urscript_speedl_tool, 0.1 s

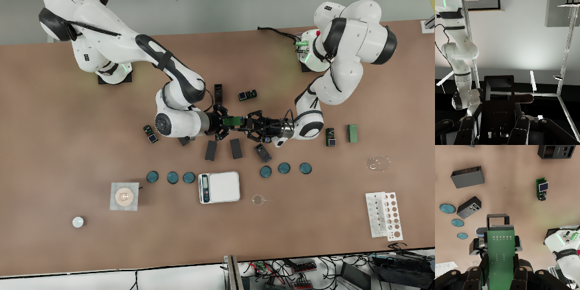R 56 1184 222, 63 76 17, -9 -14 99, 35. L 104 1257 222, -96 -30 2, -3 0 -100, 41. Camera 1525, 0 99 11, 100 0 0

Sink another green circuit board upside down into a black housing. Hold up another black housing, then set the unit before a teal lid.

speedl(in_tool([0.001, -0.004, 0.017, 0.00, 0.00, 0.00]), a=5) # right
rq_move(255) # right
speedl(in_tool([0.000, 0.000, 0.000, 0.00, 0.00, 0.00]), a=5) # left
rq_move(251) # left
